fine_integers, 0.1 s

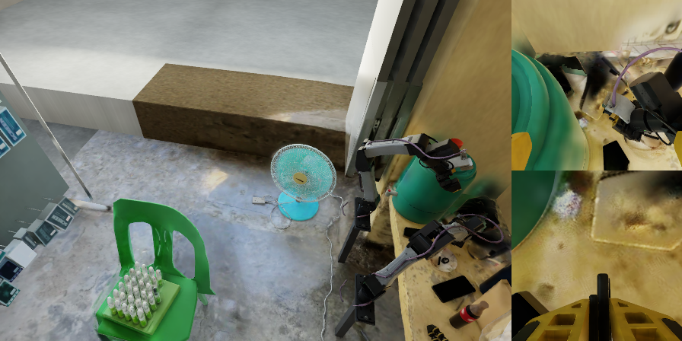R 386 132 63, 21 52 -83, 90 -43 -5, 13. L 272 178 404, 83 1 -56, 0 -100 -2, 94. Camera -363 -806 1328, -15 67 -73, 98 22 0
38623,13174,6307,-23040,-14209,-6646,1288,27229,17778,40428,-27652,82,-14590,9440

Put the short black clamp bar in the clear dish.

38034,9317,8710,-23847,-13102,-7718,0,27231,17787,40448,-27645,74,-14600,9440
